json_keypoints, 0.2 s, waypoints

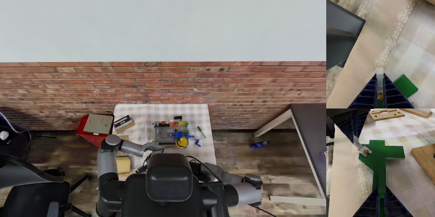R 204 -59 42, 26 83 -48, 96 -27 5, 10. L 175 81 50, -13 23 -97, 87 49 0, 10. Camera 25 -4 1296, 45 0 -89, -1 -100 0
{"right": {"points": [172.7, -159.5, 99.9, 189.5, -55.1, 41.1, 218.6, -63.4, 42.5]}, "left": {"points": [190.5, 54.0, 166.3, 188.3, 88.6, 50.4, 161.7, 73.6, 50.5]}}

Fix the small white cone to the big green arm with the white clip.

{"right": {"points": [171.4, -154.4, 103.6, 191.6, -50.1, 46.9, 210.9, -55.4, 47.7]}, "left": {"points": [191.4, 54.4, 166.8, 188.9, 85.9, 50.6, 170.6, 77.9, 50.5]}}
